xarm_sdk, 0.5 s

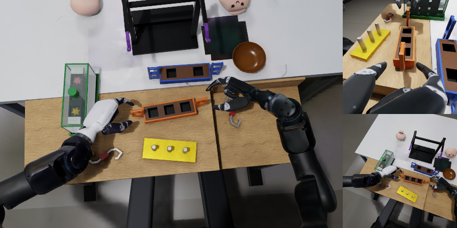R 484 -118 81, -23 88 -41, 97 23 -5, 47, tips -3 88 170, -5 153 186, -15 93 120, -33 96 122, -55 97 120. L 451 122 95, -3 -68 -74, 98 -16 11, 41, tips -1 105 160, -1 169 167, 8 104 106, 27 105 107, 46 109 109. Camera 223 20 1014, 23 -2 -97, -7 -100 0
right.set_servo_cartesian([483.7, -118.3, 80.6, -173.4, -65.7, 97.3])
right.set_gripper_position(463)
right.move_thumb(-2.8, 87.8, 170.3)
right.move_index(-5.0, 152.9, 186.2)
right.move_middle(-15.5, 93.0, 119.8)
right.move_ring(-33.3, 95.6, 122.2)
right.move_little(-54.7, 96.6, 119.5)
left.set_servo_cartesian([450.6, 121.6, 95.0, 171.6, 41.9, 74.9])
left.set_gripper_position(389)
left.move_thumb(-1.0, 104.6, 159.9)
left.move_index(-0.7, 168.9, 167.4)
left.move_middle(8.4, 103.6, 106.1)
left.move_ring(27.1, 104.8, 106.8)
left.move_little(45.7, 109.1, 109.4)

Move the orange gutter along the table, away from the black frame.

right.set_servo_cartesian([489.1, -109.9, 74.6, -172.0, -63.2, 97.9])
right.set_gripper_position(445)
left.set_servo_cartesian([458.9, 111.7, 80.8, 171.9, 40.6, 74.1])
left.set_gripper_position(358)
